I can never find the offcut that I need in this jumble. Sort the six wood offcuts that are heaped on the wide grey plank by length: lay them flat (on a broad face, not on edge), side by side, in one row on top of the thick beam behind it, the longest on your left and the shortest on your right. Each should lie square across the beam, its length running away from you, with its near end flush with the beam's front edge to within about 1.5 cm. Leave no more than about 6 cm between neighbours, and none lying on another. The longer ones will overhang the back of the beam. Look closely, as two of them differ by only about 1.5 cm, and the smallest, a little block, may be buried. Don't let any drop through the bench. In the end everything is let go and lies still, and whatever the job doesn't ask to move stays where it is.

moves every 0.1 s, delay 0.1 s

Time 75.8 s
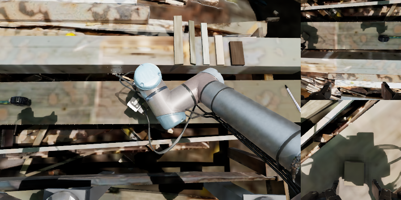C576 R491701300497600505423495564062 L398594283503588548400502501088

R497502495
R499502497
R500502498
R501502498
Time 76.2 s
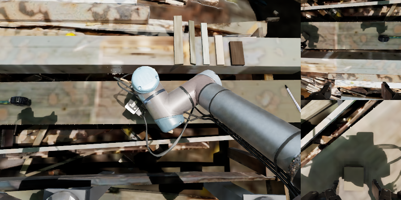C576 R490702299497600505423494564062 L398594283503588548400502501088

R501501499
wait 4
R500506500
R500512501
R500518501
R500523501
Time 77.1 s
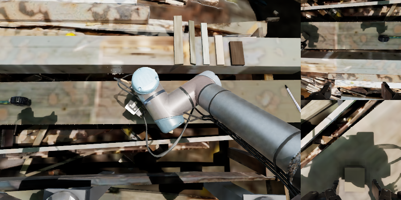C576 R490703299497600505423495564062 L398594283503588548400502501088

R500524501
R500525501
R500523501
R500520501
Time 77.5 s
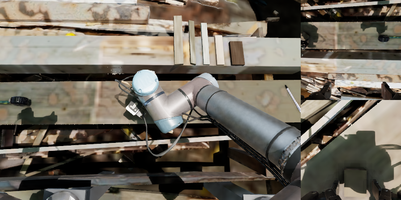C576 R490709299497600505423495564062 L398594283503588548400502501088

R500517501
R500512501
R500508501
R500505501
